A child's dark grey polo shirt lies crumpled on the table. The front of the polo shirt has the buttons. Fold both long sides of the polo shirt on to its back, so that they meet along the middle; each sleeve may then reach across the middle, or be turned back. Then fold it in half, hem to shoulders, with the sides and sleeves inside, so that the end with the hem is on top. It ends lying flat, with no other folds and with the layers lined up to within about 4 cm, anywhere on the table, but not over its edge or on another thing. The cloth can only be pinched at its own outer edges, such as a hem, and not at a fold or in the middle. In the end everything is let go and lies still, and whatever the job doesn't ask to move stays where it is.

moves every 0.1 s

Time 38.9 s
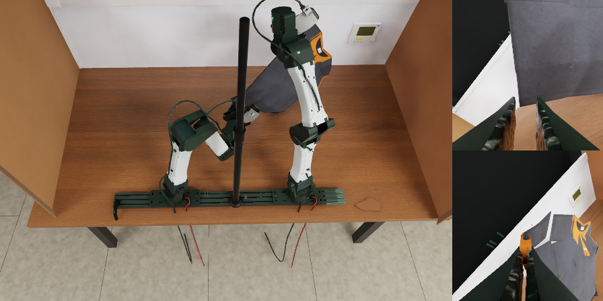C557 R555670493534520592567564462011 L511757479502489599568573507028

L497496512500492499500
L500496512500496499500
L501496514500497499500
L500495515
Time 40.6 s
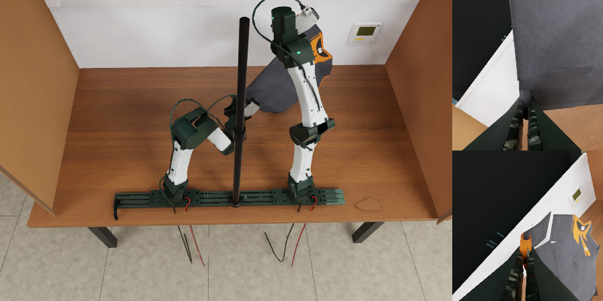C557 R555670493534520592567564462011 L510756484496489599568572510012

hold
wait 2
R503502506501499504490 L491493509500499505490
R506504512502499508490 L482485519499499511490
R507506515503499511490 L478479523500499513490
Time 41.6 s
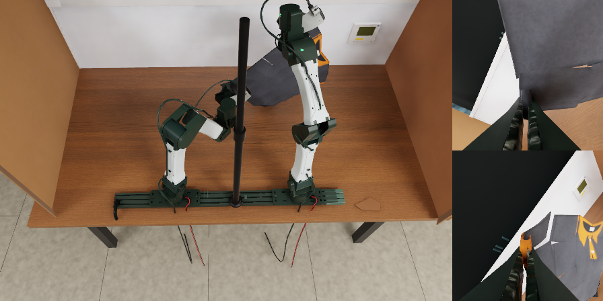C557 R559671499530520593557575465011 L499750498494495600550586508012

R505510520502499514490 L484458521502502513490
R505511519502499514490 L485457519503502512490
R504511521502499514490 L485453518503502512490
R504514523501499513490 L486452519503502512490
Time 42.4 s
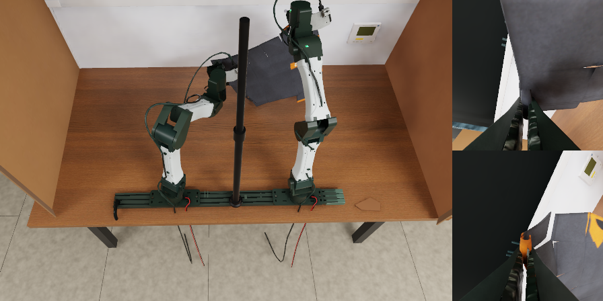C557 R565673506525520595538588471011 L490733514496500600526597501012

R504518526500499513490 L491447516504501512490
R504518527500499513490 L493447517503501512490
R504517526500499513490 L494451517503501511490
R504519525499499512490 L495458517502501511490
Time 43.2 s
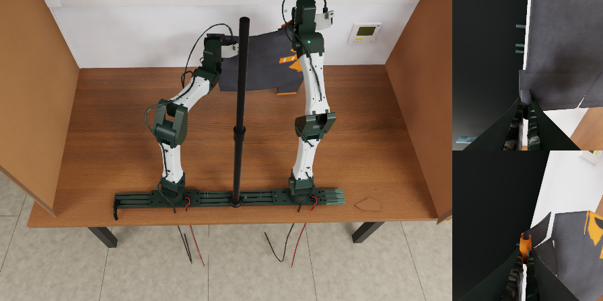C557 R568677515520522595521594473011 L487711525497500600507600500012

R503507514501500506490 L499484506501500506490
R503508513500500506490 L499487506501500505490
R503511514499500505490 L499487506501500504490
R503512514498500505490 L498488505500500504490
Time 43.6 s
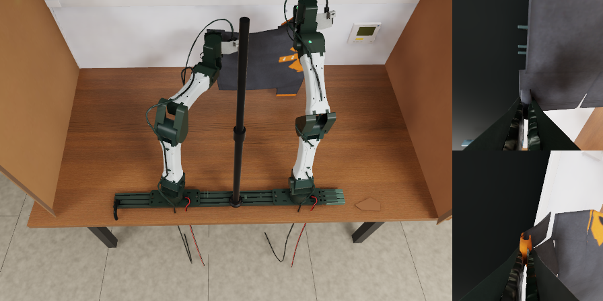C557 R568676515519521596518595476011 L487708527498501600503600499012

R503513515498500505490 L499488505500500504490
R503512516498500505490 L499487505501500504490
R502510514499500504490 L499489504501500503490
R502508511499501503490 L498493502
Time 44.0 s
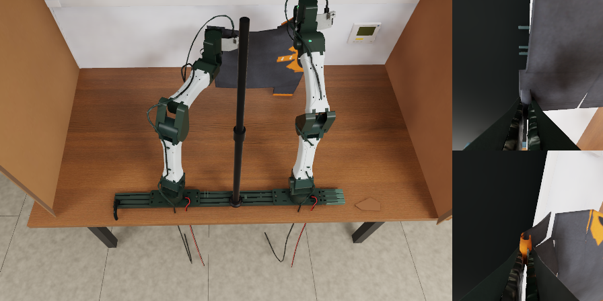C557 R569678517518522596516596475011 L487706529498502600500600498012

R502507509 L498495501
R502507509 L498495500
R502507509 L498495500
R503506508 L498495500
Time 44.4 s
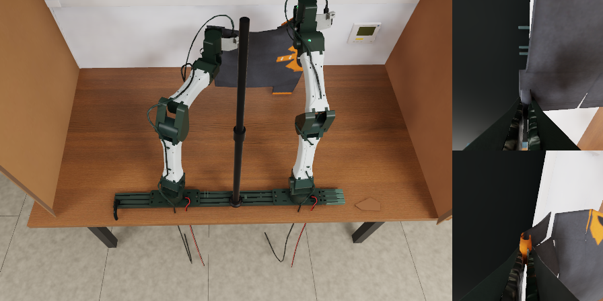C557 R569679518518523596514596474011 L487705529498502600500600498012

R502503505 L498496500
R501499502 L499497500
R500497499
hold
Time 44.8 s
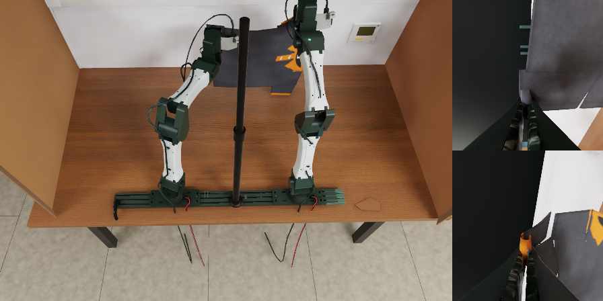C557 R569679519518523596513596474011 L487705529498501600499600499012

hold
hold
hold
hold
hold
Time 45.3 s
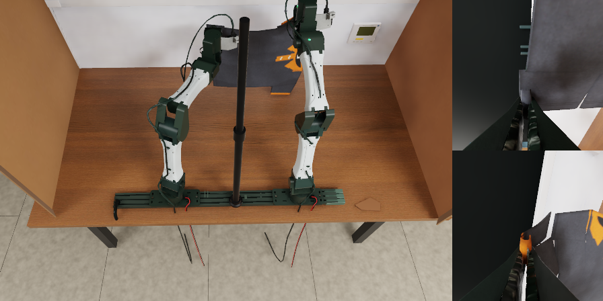C557 R569680519518523595513596474011 L487705529498501600499600499012

hold
hold
hold
hold
hold
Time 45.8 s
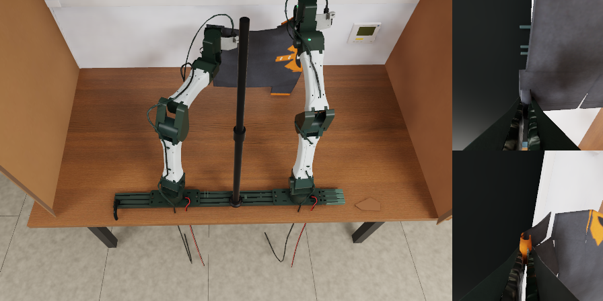C557 R569680519518523595513596474011 L487705529498501600499600499012

hold
hold
hold
hold
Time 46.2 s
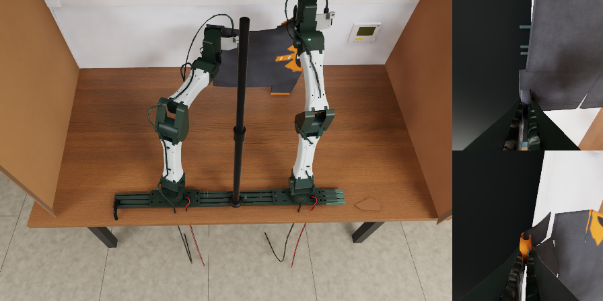C557 R569680519518523595513596474011 L487705529498501600499600499012

hold
hold
hold
hold
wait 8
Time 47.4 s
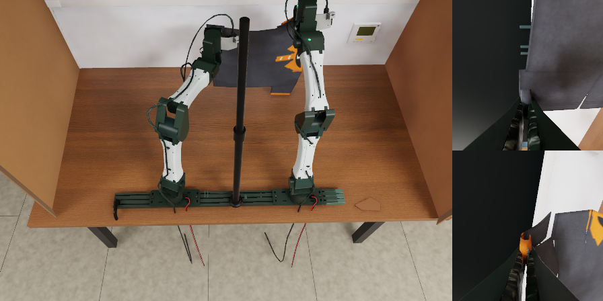C557 R569680519518523595513596474011 L487705529498501600499600499012

R500514503499500500490 L500515503502500500490
R500528507497500500490 L500530506503500500490
R500534507495500500490 L500544507501500501490
R501532492496500500490 L500556495496500504490
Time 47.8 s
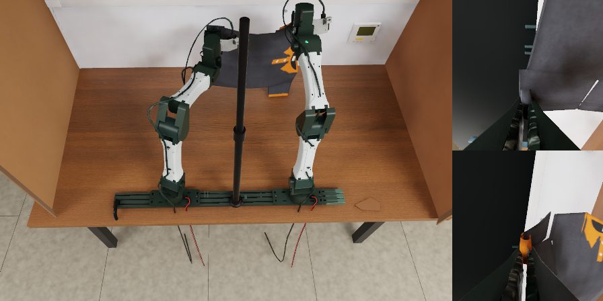C557 R569690522519527594514594470011 L487708530497494600502600506012

R501526477498500501490 L501554482495500504490
R502520466 L500546472496500503490
R501510460501500501490 L499526460
R500509459 L500508451
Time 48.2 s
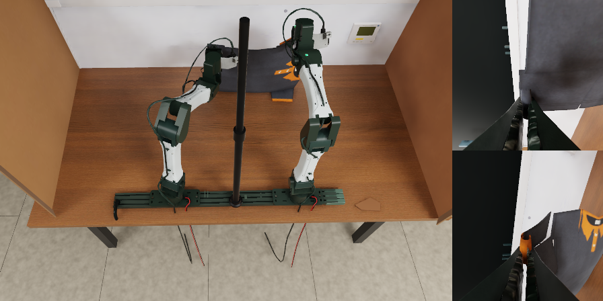C557 R570698512519530593514593467011 L487725524499499600499600500012

R500511460499500501490 L500503448
R500513461 L498507449
R499515461498501501490 L497514451
R498516462 L496518452
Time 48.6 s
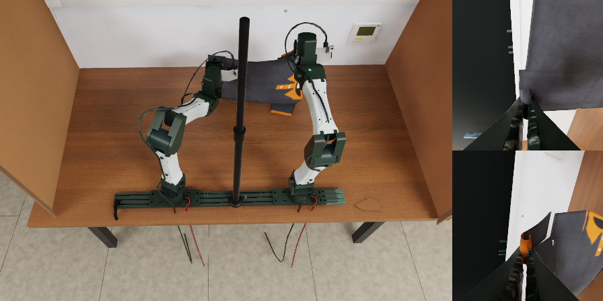C557 R571702498519532593514593465011 L488728509500497600500600503012

R498521465498501501490 L497522455
R499527467497501501490 L496525457499498501490
R498531469497501501490 L495529460497497502490
R498533471497500502490 L495531461496497501490
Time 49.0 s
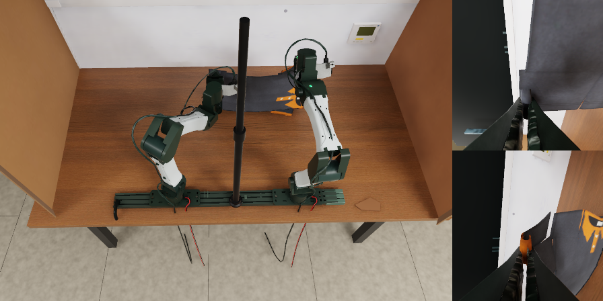C557 R571711486519535592514591462011 L489736497500499600499600501012

R499533472498501502490 L494531462496497500490
R499533473498501502490 L494531463496497499490
R498534473498501501490 L493531463495497499490
R499534473497501501490 L493531463494498498490
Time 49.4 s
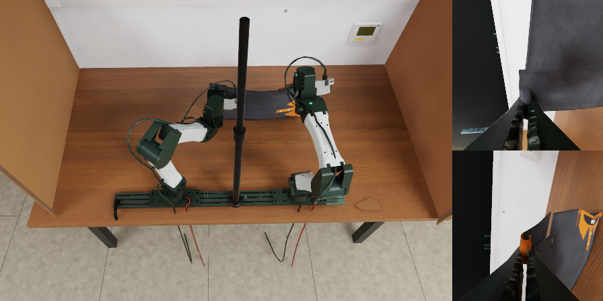C557 R571721476519538591514590459011 L489745487500505600497600495012

R499534473497501501490 L493532463494497498490
R499534473497501501490 L493533463493497498490
R499537473496501501490 L493536463491497499490
R500538473496501501490 L491534463491497498490
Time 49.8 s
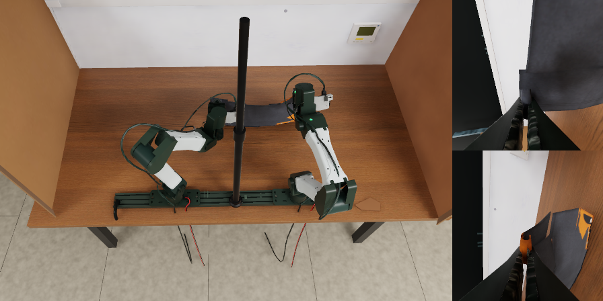C557 R571731466518540590514589457011 L490756477500515599496599485012

R500538472496502501490 L491531464491496497490
R501537472495502501490 L491531464491496497490
R501537473495502501490 L491530464492496496490
R502537473496502501490 L491530464491496496490
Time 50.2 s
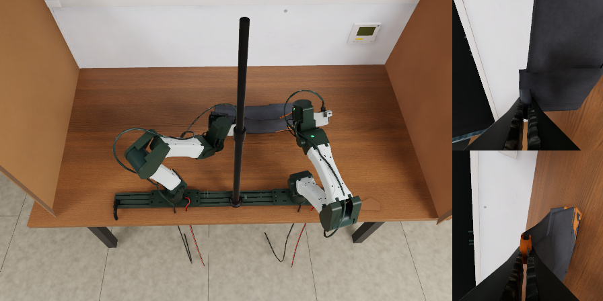C557 R571742456517543589514588454011 L490765466500527596494596473012

R501538473496502501490 L490530465489496496490
R502536475496503501490 L491528467489495495490
R502535475497503501490 L493527468488495493490
R503535475497504501490 L495525469486495492490
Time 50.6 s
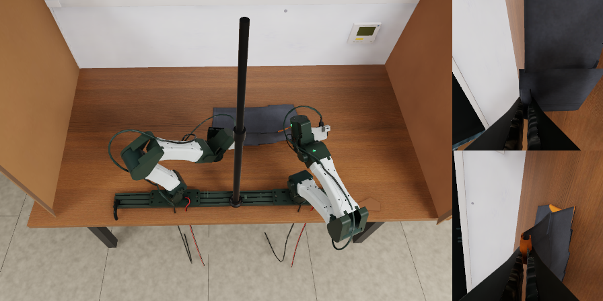C557 R570754446516548587516585450011 L487777454496545589489589455012

R504529480498504501490 L498515477490495490490
R505528491499505501490 L504511489488495487490
R505530499499505501490 L506514496484496489490
R503533511498504500490 L505519505478498492490
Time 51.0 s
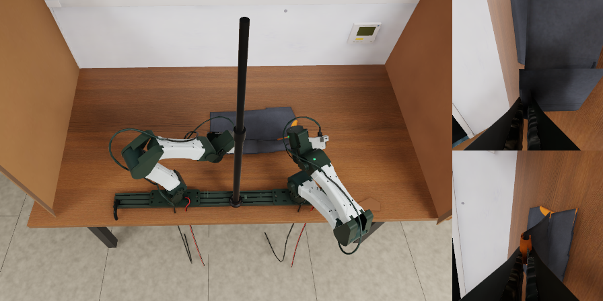C557 R571763443517548586513585449011 L487782451495559581497580441012

R501531520498503500490 L503523513475499494490
R500531527496501499490 L504522520474501495490
R498533530493498497490 L507521523473504496490
R497534527493496497490 L507521521473505497490
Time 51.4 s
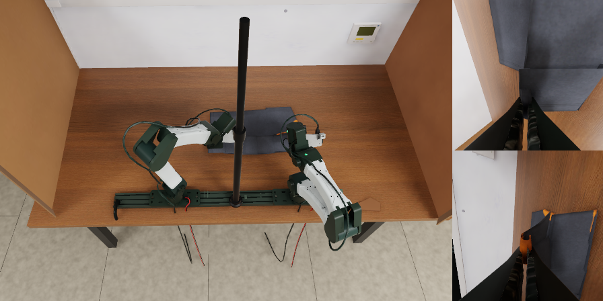C557 R572768453521546586509587452011 L486788459493579561504561421012

R496535523493495497490 L508522518473506496490
R495536516493496498490 L508523515473506496490
R496537511493497498490 L508524513473506496490
R498541503492500500490 L508525510474506496490
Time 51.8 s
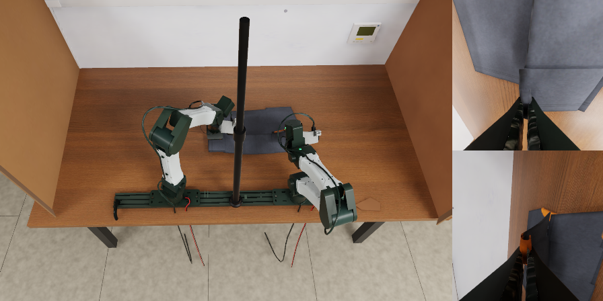C557 R571776460520548586511586450011 L486795466494594535504535406012

R499545496490503502490 L508526509474505495490
R500546488486507506490 L507521505479504495490
R501541485485510508490 L507515502485504495490
R501532486488510509490 L506508498490504496490
